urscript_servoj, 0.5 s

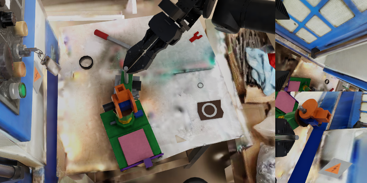R joints -77 -74 97 -85 -62 -13 65, 471 -239 187, 7 87 -48, 100 -9 0, 11. L joints 136 39 -172 -118 -164 69 48, 265 234 528, 54 -9 -84, -16 -99 0, 108. Camera 169 35 1039, 26 -26 -93, -71 -71 0
servoj([-1.3436, -1.2955, 1.6979, -1.4780, -1.0813, -0.2245, 1.1413]) # right
rq_move(230) # right
servoj([2.3765, 0.6749, -2.9968, -2.0659, -2.8607, 1.2037, 0.8381]) # left
rq_move(0) # left

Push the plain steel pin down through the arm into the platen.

servoj([-1.3225, -1.2780, 1.7090, -1.4537, -1.0753, -0.2526, 1.1334]) # right
rq_move(255) # right
